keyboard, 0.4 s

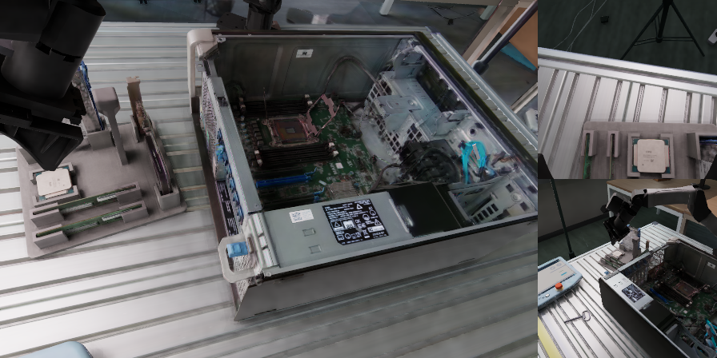R -215 359 268, -50 80 -33, -46 7 88, 44. Camera 476, 15 80 58, 98 -18 0

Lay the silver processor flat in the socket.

> a6 f14 w4 i1 e1
